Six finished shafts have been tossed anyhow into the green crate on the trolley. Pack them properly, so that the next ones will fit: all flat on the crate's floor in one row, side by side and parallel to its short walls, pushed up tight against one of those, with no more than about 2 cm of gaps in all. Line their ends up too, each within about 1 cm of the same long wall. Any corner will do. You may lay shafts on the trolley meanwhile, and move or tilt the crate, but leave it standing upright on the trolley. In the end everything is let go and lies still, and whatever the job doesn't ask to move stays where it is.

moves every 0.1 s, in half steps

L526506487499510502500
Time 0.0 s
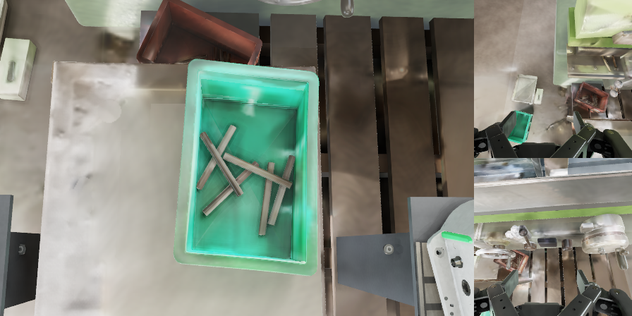C579 R620592338499587549600504495089e605548187 L376597340502588547600498500089e396546191

L550510477495518505500
L589518459492532508500
L618522443490542511500
L633528433490548511500
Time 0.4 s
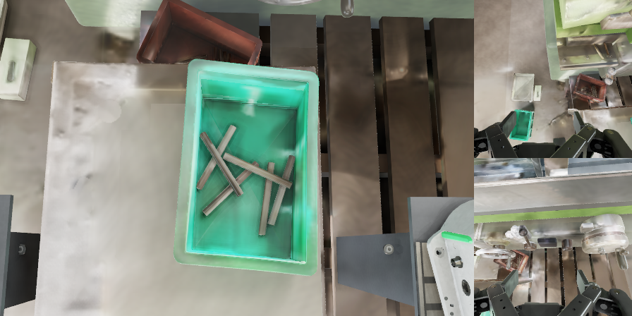C579 R620592338499587549600504495089e605548187 L385600337503590543599502490089e393548189

L640532427492550508500
L640536425492550508500
L638540425492550508500
L635544424490550511500
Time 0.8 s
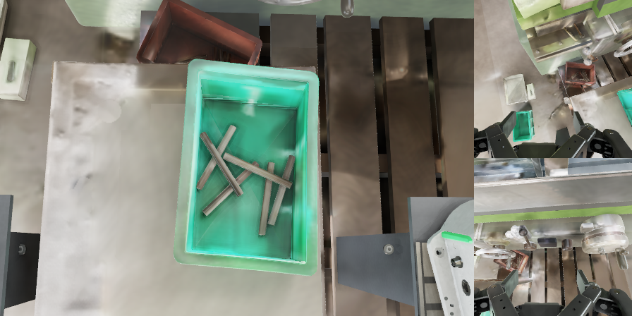C579 R620592338499587549600504495089e605548187 L407606327508593536593506463089e382554185

L633548424490550511500
L632552427488550511500
L632554427488550511500
L632560429486550512500
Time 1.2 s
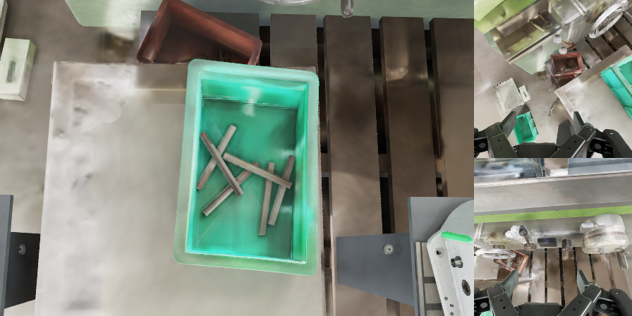C579 R620592338499587549600504495089e605548187 L426613317510595530581510442089e371553187

L635564430486550512500
L636568436486552512500
L639572439486552510500
L641576439484552510500
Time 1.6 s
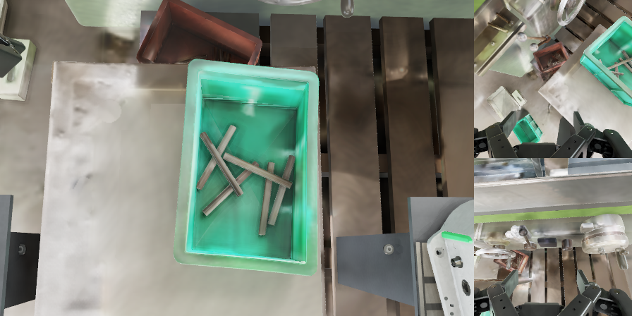C579 R620592338499587549600504495089e605548187 L444623307510597523564511424089e366545197

L646578440483550513500e553386619
L650580439483550513500e581384630
L651584438483550513500
L653590438480550511500
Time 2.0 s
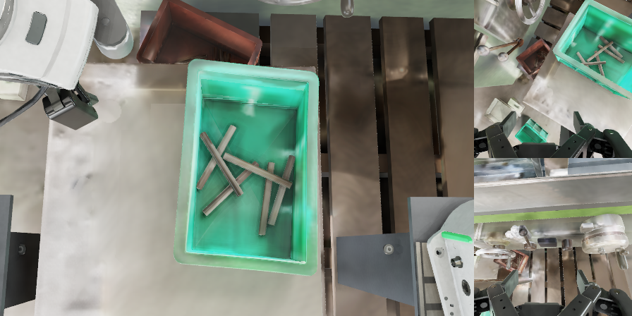C579 R620592338499587549600504495089e605548187 L462634299508598516543511410089e374531212

L654594434480550511500
L656600433478550512500
L656602433480552511500
L646598440482548511500
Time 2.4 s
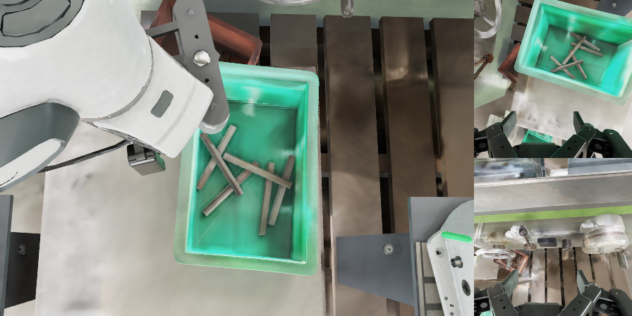C579 R620592338499587549600504495089e605548187 L481648289504600508519508402089e390522231

L636594449482544511500
L612578463484532508500
L596562471487522505500
L568538483490512501500
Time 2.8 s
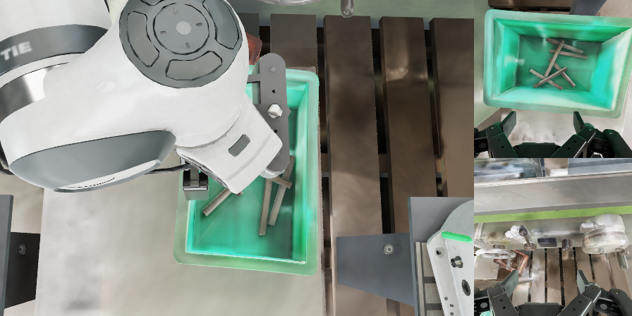C579 R620592338499587549600504495089e605548187 L495659283500600502501502400089e405520251

L545520491494506500500
L526506497
L516498500
L513494501
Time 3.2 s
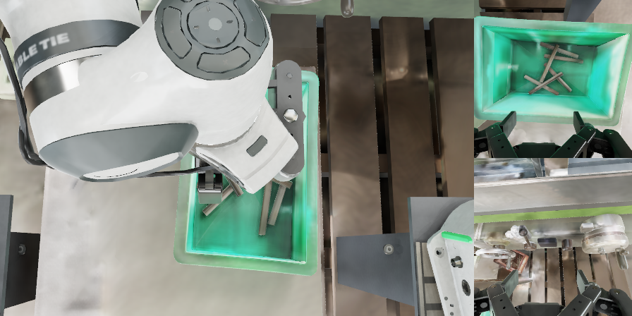C579 R620592338499587549600504495089e605548187 L498661282500600498499498400089e409521257

L511494501
L507494502
L505498503
hold
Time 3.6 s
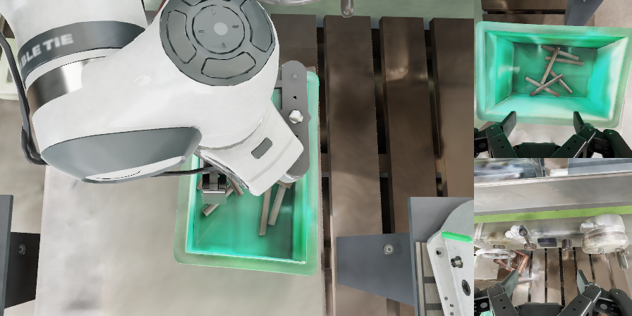C579 R620592338499587549600504495089e605548187 L499660282500600500499500400089e409521257

hold
hold
hold
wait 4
L506510499500508498460
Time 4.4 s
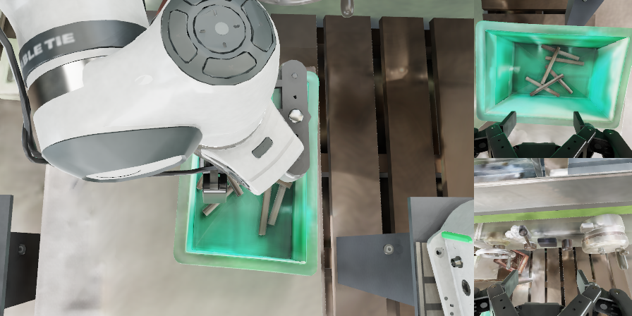C579 R620592338499587549600504495089e605548187 L499660282500600500499500400089e409521257

L514520497497516497460
L518534491495528495460
L521546486492538494460
L521554484490546494466
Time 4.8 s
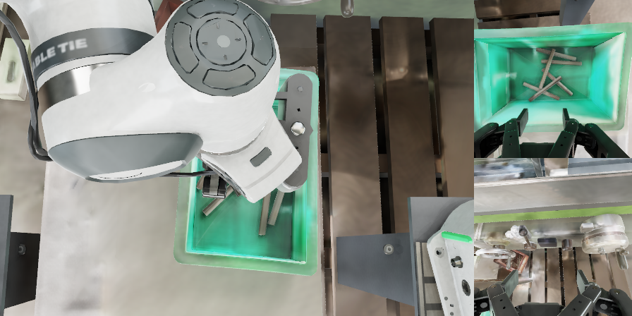C579 R620592338499587549600504495089e605548187 L501664281501600500490500400058e412522261

L521558484488548493476
L521560484486550493485
L519560487486550493494
L520560489486550495500
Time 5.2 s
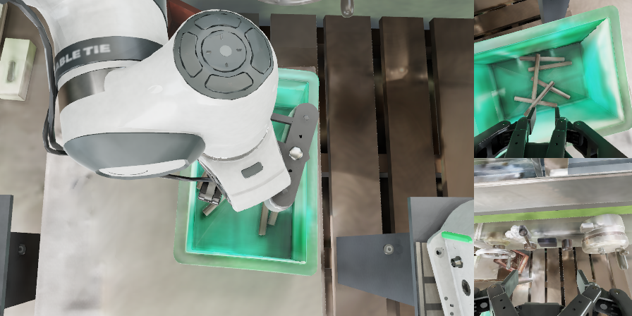C579 R620592338499587549600504495089e605548187 L504672278503600493465495406033e417526271

L520560489488550495500
L522560488488550495500
L522562488488550495500
L520562489487550497500
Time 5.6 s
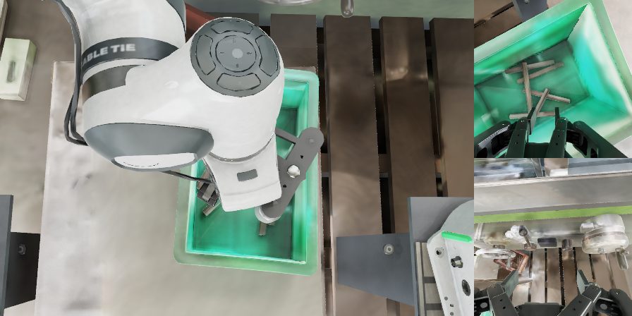C579 R620592338499587549600504495089e605548187 L506680276503599487445491417033e422531281

L519562487487550497500
L519560487487548499500
L516556490490544501500
L512550491492536500500
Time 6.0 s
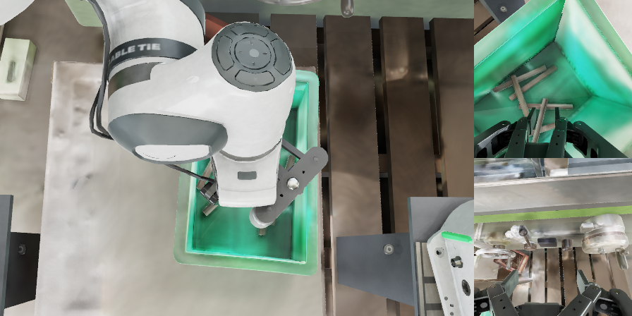C579 R620592338499587549600504495089e605548187 L509686274502598482430488429033e426537289

L507542494495532503500
L503536495495528503500
L500530498497526505500
L498528500497524505500
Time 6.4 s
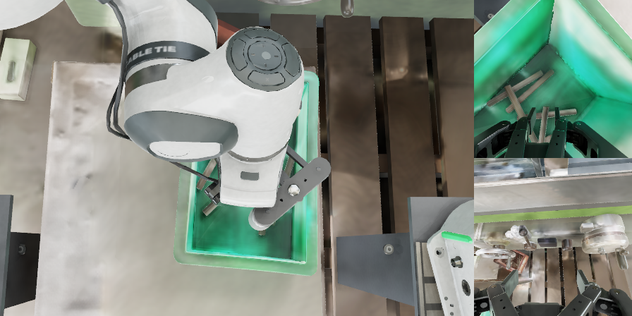C579 R620592338499587549600504495089e605548187 L511691272501597478423487438033e429543294

L492526500500524506500
L489526499500524506500
L487522499500520506500
L486516502501516506500
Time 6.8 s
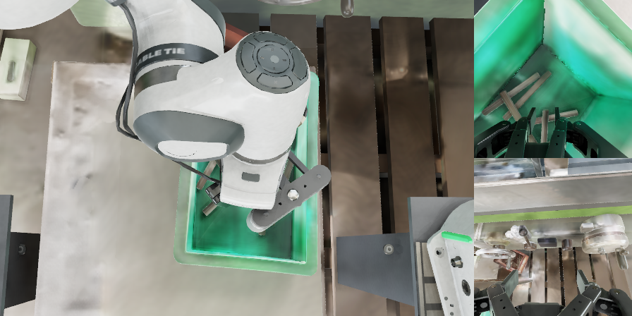C579 R620592338499587549600504495089e605548187 L512694271499597476418485445033e431546296

L487512505501512504500
L487508507503510505500
L487506507503508505500
L487506507503508505500
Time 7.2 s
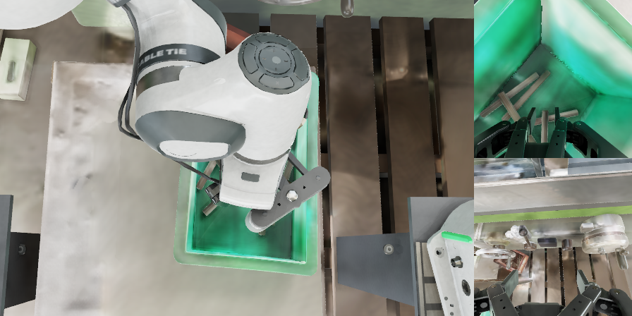C579 R620592338499587549600504495089e605548187 L511695271498597476417485446033e432546296

L489504507503506503500
L491502504
L495498503
L495496503
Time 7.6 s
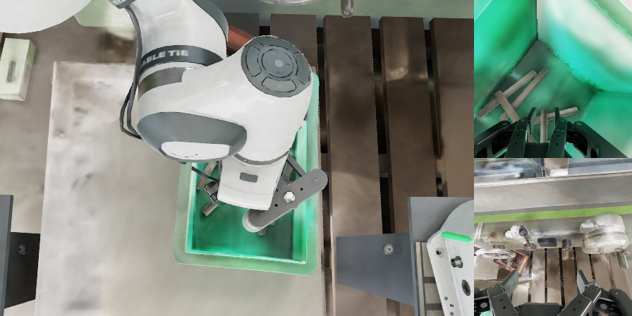C579 R620592338499587549600504495089e605548187 L510696272496597477416484448033e432546296

L497494503
L498494500
L498494500
L498496500
L498496499
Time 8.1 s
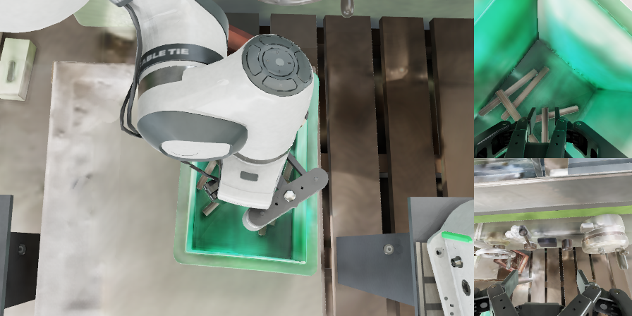C579 R620592338499587549600504495089e605548187 L510695272496597477416485449033e432546295

L497498497
L497500497
L495500497
L495500497
